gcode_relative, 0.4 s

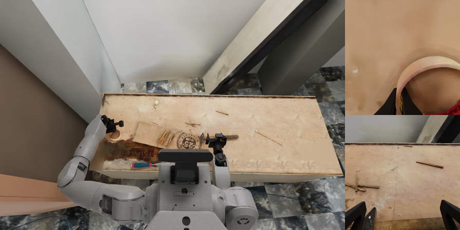R 445 -238 146, 93 1 -37, 1 -100 -1, 89. L 516 514 18, 2 -14 -99, -98 -18 1, 7. Camera 9 31 1378, 43 2 -90, 2 -100 -1

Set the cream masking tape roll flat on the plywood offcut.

T2 G91 G1 X1.2 Y-43.4 Z55.9 A-0.1 B0.1 C0.0 S0.0
